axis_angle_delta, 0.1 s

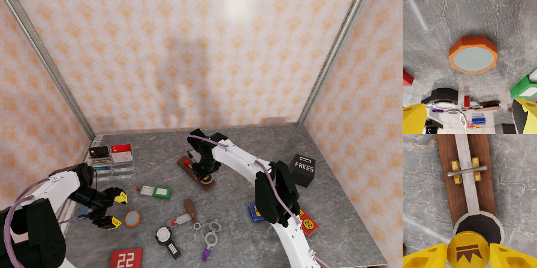R 414 -23 76, 17 11 -98, 53 -85 0, 35. L 267 291 84, -4 -50 -86, 100 -8 0, 71. Camera -49 8 800, 69 -3 -72, -6 -100 -1

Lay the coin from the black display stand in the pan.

right position: 0.3 -0.7 -0.2; rotation: -0.54 0.00 -0.84 1.8; gripper: 3.0
left position: 0.0 0.0 0.0; rotation: -0.37 0.93 0.06 0.1
